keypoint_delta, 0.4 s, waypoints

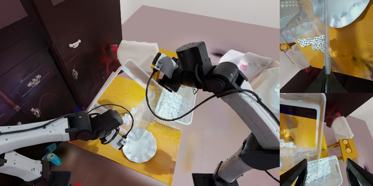R 106 384 430, -41 56 72, 47 -55 69, 65. L -99 622 317, 25 82 52, -63 54 -56, 3. Camera 812, 3 76 65, 100 -3 0

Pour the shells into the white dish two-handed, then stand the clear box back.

R490502506496493503486494497 L499483487510472536502473528
